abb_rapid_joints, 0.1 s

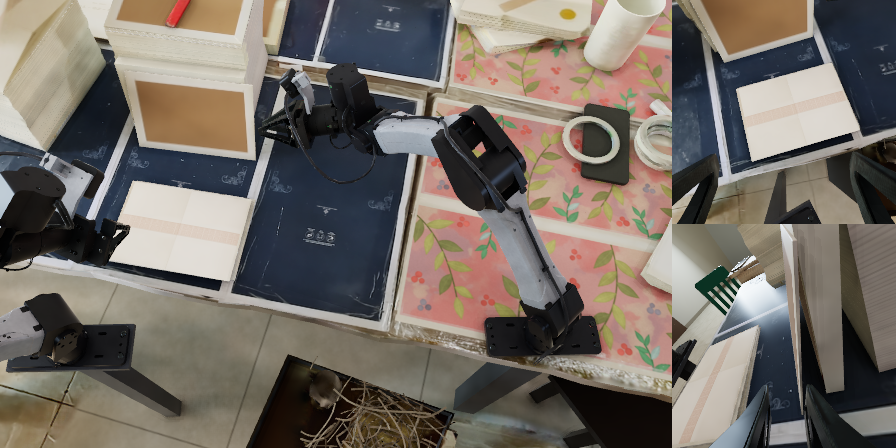R joints 40 140 95 24 -45 13, 397 74 91, 5 97 -25, 87 -16 -46, 27. L joints -49 38 57 -71 -14 -17, 141 315 225, 57 -29 -77, -45 -89 0, 95. Camera -256 -29 1026, 43 -2 -90, -3 -100 1
T_ROB_R: MoveAbsJ [40.2,139.7,95.3,23.5,-45.0,13.1], vmax, fine, tool0;
T_ROB_R: g_MoveTo 26.8;
T_ROB_L: MoveAbsJ [-48.9,38.1,56.7,-71.4,-14.0,-17.5], vmax, fine, tool0;
T_ROB_L: g_MoveTo 95.1;

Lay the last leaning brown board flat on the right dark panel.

T_ROB_R: MoveAbsJ [41.3,141.9,99.6,21.8,-44.0,13.6], vmax, fine, tool0;
T_ROB_R: g_MoveTo 25.9;
T_ROB_L: g_MoveTo 96.4;
